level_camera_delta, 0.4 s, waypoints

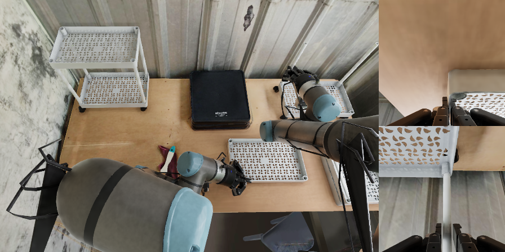R 442 732 658, 0 41 91, -100 1 -1, 20. L 235 865 223, 74 67 1, -1 0 100, 4. Camera 891, 2 88 47, 100 -2 0

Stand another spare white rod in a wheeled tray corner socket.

R541513355454492505500 L500500500500500500496
